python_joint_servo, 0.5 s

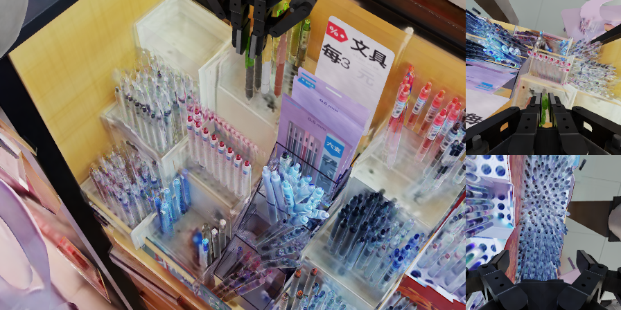R joints 0 -40 -1 -154 0 112 46, 324 -236 294, -3 2 -100, -100 3 4, 85. L joints -19 -6 14 -109 0 95 123, 492 182 390, -14 -1 -99, -10 99 0, 8. Camera 115 -21 914, 41 25 -88, 50 -86 -1
right.servo_j([-0.005, -0.699, -0.020, -2.687, 0.001, 1.956, 0.799])
right.gripper.move(0.085)
left.servo_j([-0.336, -0.104, 0.244, -1.899, -0.005, 1.656, 2.154])
left.gripper.move(0.008)

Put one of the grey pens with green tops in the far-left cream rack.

left.servo_j([-0.336, -0.108, 0.241, -1.787, -0.004, 1.540, 2.151])
left.gripper.move(0.000)
